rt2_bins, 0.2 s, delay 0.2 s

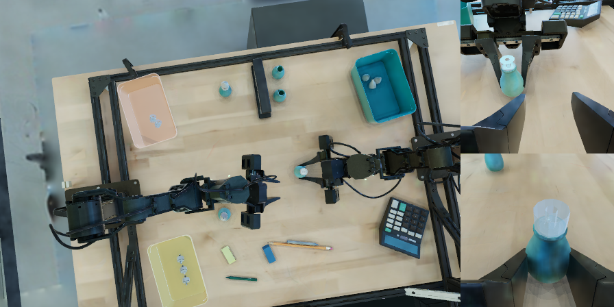R 13 -75 26, 5 88 -48, 100 -5 1, 28. L -24 22 93, -14 -88 -46, -99 17 -2, 37. Camera 34 131 1009, 6 -1 -100, -15 -99 0

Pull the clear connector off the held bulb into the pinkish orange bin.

0 128 128 128 128 128 128 207 137 109 123 123 128 139 121
